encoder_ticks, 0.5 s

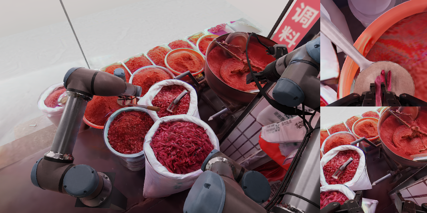R joints 54 -123 114 -100 -72 145, 396 -361 720, 43 6 -90, 6 -100 -4, 58. L joints 80 -21 75 -143 -90 -22, 737 336 72, -1 0 -100, -21 98 0, 11. Camera -133 48 1297, 55 0 -84, 3 -100 3
2664,647,3342,906,1227,3697,58,2953,1811,2900,418,1021,1795,11

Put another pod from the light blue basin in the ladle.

2664,647,3342,906,1227,3697,58,2952,1864,2864,403,1024,1790,10
